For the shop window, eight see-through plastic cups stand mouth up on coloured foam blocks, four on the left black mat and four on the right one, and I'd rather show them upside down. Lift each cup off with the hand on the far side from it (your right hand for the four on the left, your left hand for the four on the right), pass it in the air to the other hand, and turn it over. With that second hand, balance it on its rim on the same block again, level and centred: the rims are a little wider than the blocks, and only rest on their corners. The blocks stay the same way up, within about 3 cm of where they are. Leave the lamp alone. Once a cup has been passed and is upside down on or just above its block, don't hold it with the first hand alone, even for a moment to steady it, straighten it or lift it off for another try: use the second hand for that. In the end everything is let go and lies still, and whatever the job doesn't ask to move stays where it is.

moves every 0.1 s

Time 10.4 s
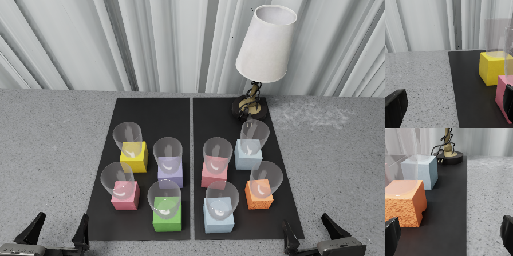C551 R572657304488517598599501512100 L423650303505503600600502495100

R498489502496499499500
R496477503493498499500
R488460508489495498500
R481450512487491497500
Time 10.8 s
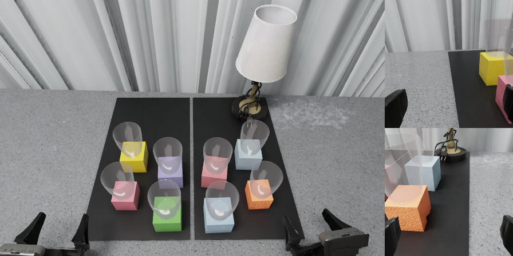C551 R570650305485526595599501515100 L423650303505503600600502495100

R466445518485486496500
R455445522484481494500
R443451522484477493500
R436457520485475492500
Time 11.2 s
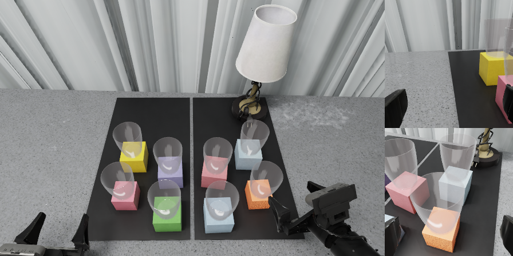C551 R554632312468545583593500536100 L423650303505503600600502495100

R429466514487474492500
R425472509489473493500
R422479501491473493500
R421483495492473493500
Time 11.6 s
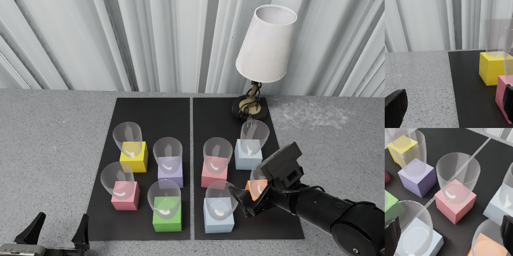C551 R528625317450560563578499563100 L423650303505503600600502495100

R421490486493473493500
R423492479494473494500
R431497475495476495500
R439500473496478496500
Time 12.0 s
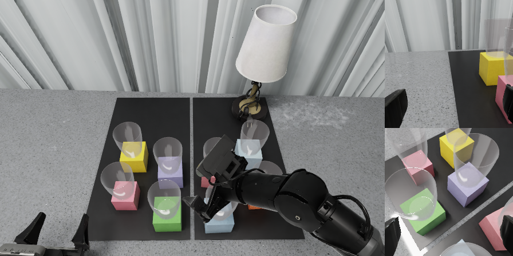C551 R502627313441569541556499583100 L423650303505503600600502495100

R453503476498483498500
R464505479499487499500
R481498485500493501500
R492489490502496503500
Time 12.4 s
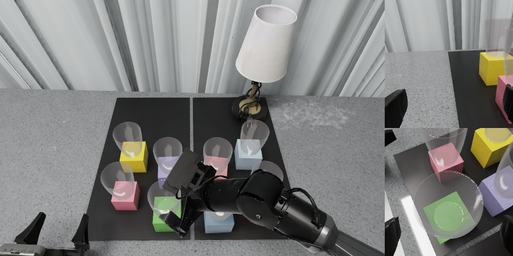C551 R490634308440574531545500589100 L423650303505503600600502495100

R500482493502498505500
R502480494503499505500
R503481494502499504500
R503481494502499504500
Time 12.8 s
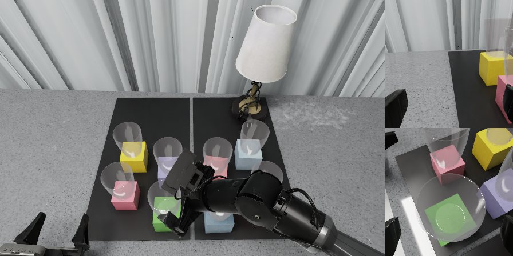C551 R489633308439573531545500589100 L423650303505503600600502495100

R503483494502499504500
R503488495
R502494497
R501499498
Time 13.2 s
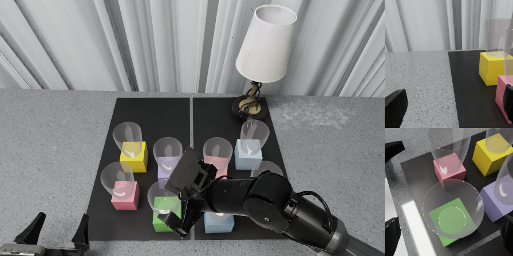C551 R490629307436570532544500590100 L423650303505503600600502495100

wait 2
R495510503
R490518507
R485527511
R481534513
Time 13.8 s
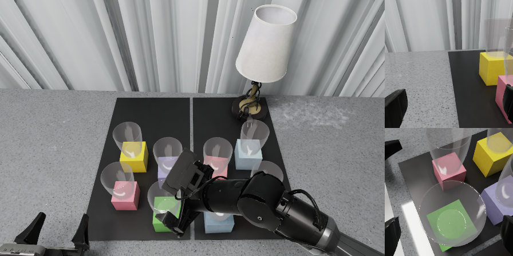C551 R488633309436570531544500590100 L423650303505503600600502495100

R483531511
R486524508
R491515505
R494508503
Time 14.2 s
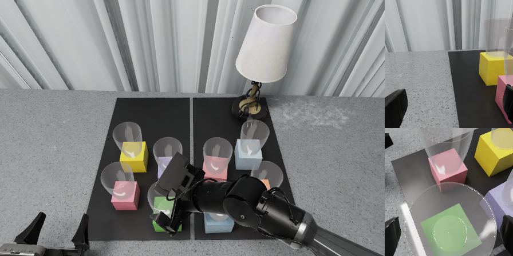C551 R484640311437571531544500590100 L423650303505503600600502495100

R497505502
R498504501
R498504501
R498504501
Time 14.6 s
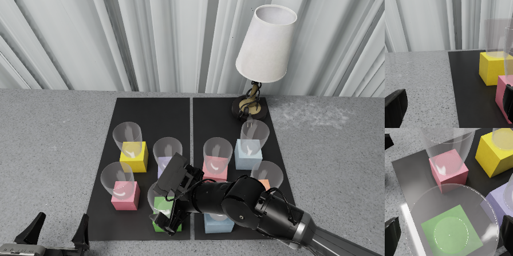C551 R483640311436571531544500590100 L423650303505503600600502495100

R499504501
R500503501
hold
hold
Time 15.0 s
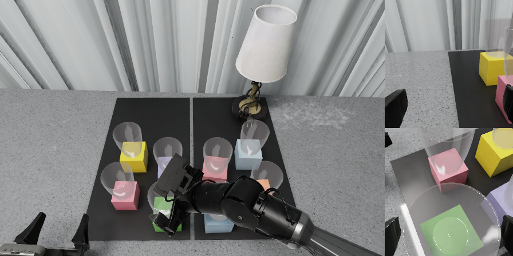C551 R483641311436571531544500590100 L423650303505503600600502495100

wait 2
R500500500500501500494
R500500500500501500494
R500500500500501500488
R501500501501501499488
